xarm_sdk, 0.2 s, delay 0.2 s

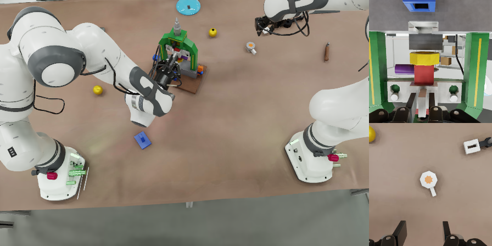R 497 -392 192, 12 3 -99, 14 -99 -1, 51. L 411 25 151, 90 -44 0, 44 90 -1, 19. Camera -315 14 1057, 41 -2 -91, -6 -100 -1
right.set_servo_cartesian([497.1, -391.7, 192.0, -179.4, -6.9, 7.8])
right.set_gripper_position(488)
left.set_servo_cartesian([411.1, 25.0, 151.2, -67.2, 89.5, -92.9])
left.set_gripper_position(187)

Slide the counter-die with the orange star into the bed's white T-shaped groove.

right.set_servo_cartesian([495.7, -396.6, 189.1, -171.1, -2.7, -20.4])
right.set_gripper_position(311)
left.set_servo_cartesian([372.4, 56.1, 158.4, -87.7, 84.3, -108.4])
left.set_gripper_position(190)
